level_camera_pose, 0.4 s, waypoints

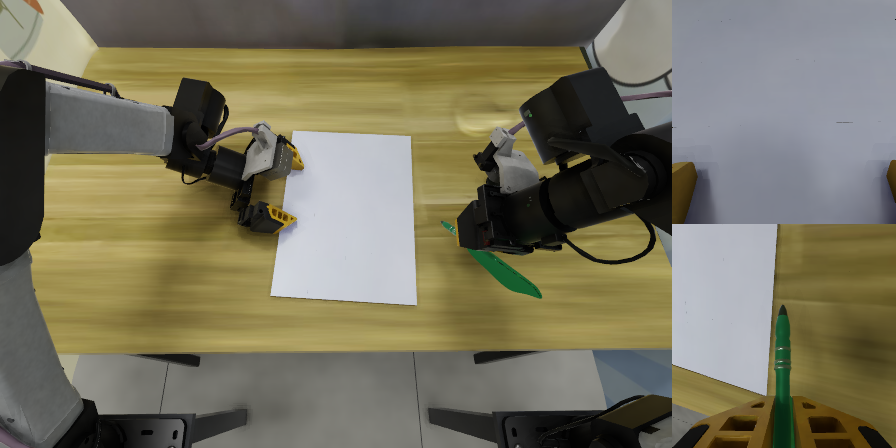R 176 440 185, -35 93 13, 94 35 4, 7. L -67 525 302, 85 52 -6, -7 1 -100, 94. Camera 539, 1 91 42, 100 -1 0
R544610296465593513594535504007 L483631325585552494493501400094

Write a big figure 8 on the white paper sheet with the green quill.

R565606312470595510595530501000 L480637324581558495495498400094
